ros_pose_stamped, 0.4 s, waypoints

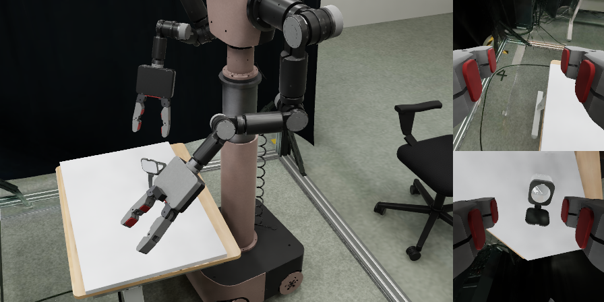R 322 -167 225, 28 21 -93, -73 68 -7, 106. L 612 408 264, 75 0 -66, -1 -100 -1, 106. Base. Camera 911 1478 1306, -41 -72 -56, -87 50 0
right_pose: {position: {x: 0.3220, y: -0.1672, z: 0.2246}, orientation: {x: -0.401, y: 0.898, z: 0.040, w: 0.176}}
right_gripper: {position: 0.1059}
left_pose: {position: {x: 0.6120, y: 0.4084, z: 0.2640}, orientation: {x: -0.911, y: 0.008, z: -0.411, w: 0.003}}
left_gripper: {position: 0.1060}
base: {forward: 0.0000, left: 0.0000, turn_left: 0.000}

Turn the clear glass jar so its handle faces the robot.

right_pose: {position: {x: 0.3059, y: -0.1573, z: 0.2286}, orientation: {x: -0.342, y: 0.924, z: 0.060, w: 0.161}}
right_gripper: {position: 0.1060}
left_pose: {position: {x: 0.6121, y: 0.4084, z: 0.2643}, orientation: {x: -0.912, y: 0.007, z: -0.411, w: 0.003}}
base: {forward: -0.0001, left: 0.0002, turn_left: -0.001}
